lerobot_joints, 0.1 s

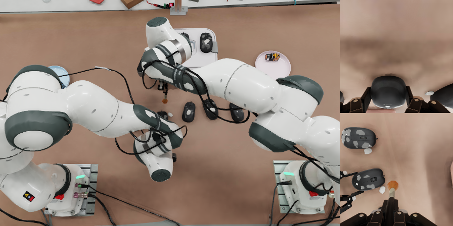R joints 68 52 -25 -63 30 99 -36, 393 72 136, -26 -3 -97, 94 -23 -25, 14. L joints -36 32 -38 -136 93 119 26, 246 96 20, 70 3 -72, -4 100 0, 60. Camera -37 31 1053, 32 2 -95, -1 -100 -3
{"right_j1.pos": 68.3, "right_j2.pos": 52.4, "right_j3.pos": -25.4, "right_j4.pos": -63.0, "right_j5.pos": 30.1, "right_j6.pos": 99.0, "right_j7.pos": -36.0, "right_grip.pos": 16, "left_j1.pos": -36.3, "left_j2.pos": 31.8, "left_j3.pos": -38.3, "left_j4.pos": -136.0, "left_j5.pos": 93.1, "left_j6.pos": 119.5, "left_j7.pos": 25.9, "left_grip.pos": 67}

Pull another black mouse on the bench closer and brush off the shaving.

{"right_j1.pos": 68.3, "right_j2.pos": 52.4, "right_j3.pos": -25.4, "right_j4.pos": -63.0, "right_j5.pos": 30.1, "right_j6.pos": 99.1, "right_j7.pos": -36.0, "right_grip.pos": 0, "left_j1.pos": -36.0, "left_j2.pos": 32.1, "left_j3.pos": -38.1, "left_j4.pos": -135.8, "left_j5.pos": 93.3, "left_j6.pos": 120.1, "left_j7.pos": 26.4, "left_grip.pos": 30}
